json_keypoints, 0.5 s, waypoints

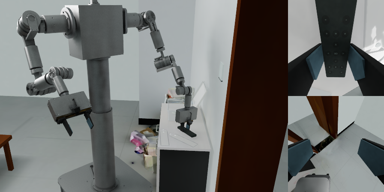R 544 -388 379, 75 2 -66, 1 -100 -1, 82. L 373 446 32, -1 -5 -100, -15 -99 5, 41. Base. Camera 1402 -768 845, -73 60 -34, 64 77 0
{"right": {"points": [453.7, -390.0, 457.7, 543.6, -337.0, 379.6, 544.8, -438.9, 378.3]}, "left": {"points": [373.7, 451.0, 152.0, 368.2, 415.6, 33.5, 377.2, 475.4, 30.7]}, "base": [0.0, 0.0, 0.000]}

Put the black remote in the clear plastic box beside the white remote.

{"right": {"points": [453.8, -390.0, 457.5, 543.7, -336.9, 379.4, 544.8, -438.9, 378.0]}, "left": {"points": [320.2, 492.5, 260.3, 313.4, 467.5, 140.5, 325.8, 515.8, 140.1]}}
